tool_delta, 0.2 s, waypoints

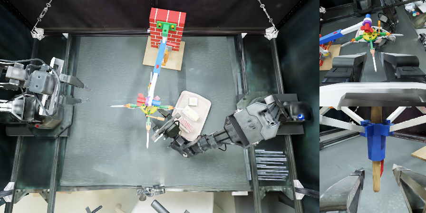R -28 781 167, -68 -3 74, 74 -2 68, 37. L -207 540 165, 81 59 -6, -17 13 -98, 21. Camera 877, 1 97 23, 100 -1 0

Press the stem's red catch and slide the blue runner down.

R505503501500500501501 L500500500500500500501
